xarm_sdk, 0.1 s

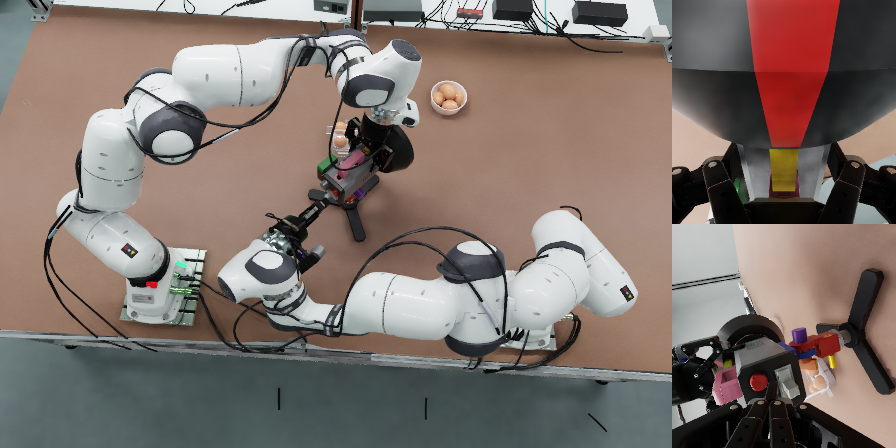R 158 56 231, 76 -55 -35, -11 43 -90, 0. L 286 -35 235, -21 19 -96, -66 -75 0, 75. Camera -302 10 1276, 36 1 -93, 6 -100 1
right.set_servo_cartesian([158.0, 55.8, 231.2, -111.5, 15.4, -131.6])
right.set_gripper_position(0)
left.set_servo_cartesian([286.3, -35.4, 235.1, 180.0, 16.3, -41.7])
left.set_gripper_position(722)

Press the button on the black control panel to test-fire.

right.set_servo_cartesian([163.7, 52.7, 232.8, -111.4, 14.9, -131.8])
left.set_servo_cartesian([284.3, -34.2, 213.2, 180.2, 16.1, -40.4])
left.set_gripper_position(335)
